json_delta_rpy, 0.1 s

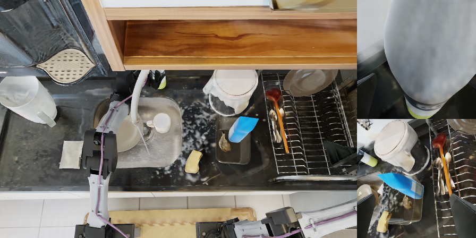R 235 -510 543, 96 14 -25, -1 -85 -53, 87. L 655 40 296, 75 -63 -20, -64 -77 0, 86. Camera 35 -47 1291, 36 -1 -93, -2 -100 0

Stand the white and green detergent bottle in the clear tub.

{"left": {"position": {"x": 0.1, "y": 0.6, "z": -0.3}, "grip": 0.95}}
